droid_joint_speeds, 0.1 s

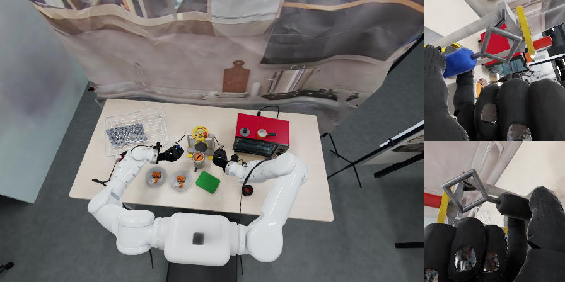R joints 8 -64 -64 -101 -102 38 17, 493 -65 143, 79 -14 -60, -22 -97 -6, 15, tips 1 -139 190, 6 -166 183, -4 -127 90, 6 -125 86, 10 -127 69. L joints 63 -41 -50 -75 148 21 67, 493 185 151, 87 -23 -43, -25 -97 2, 18, tips -20 143 189, -16 164 178, -11 134 94, -1 132 79, 10 126 67. Camera -47 -36 1305, 46 2 -89, 7 -100 1

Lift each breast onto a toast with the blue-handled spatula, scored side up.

[0.00, 0.00, 0.00, 0.00, 0.00, 0.00, 0.00, 1.00, 0.000, 0.000, 0.000, 0.000, 0.000, 0.000, 0.000, 0.000, 0.000, 0.000, 0.000, 0.000, 0.000, 0.000, 0.000, -0.01, -0.01, 0.00, 0.01, 0.01, 0.00, -0.01, 1.00, 0.000, 0.000, 0.000, 0.000, 0.000, 0.000, 0.000, 0.000, 0.000, 0.000, 0.000, 0.000, 0.000, 0.000, 0.000]
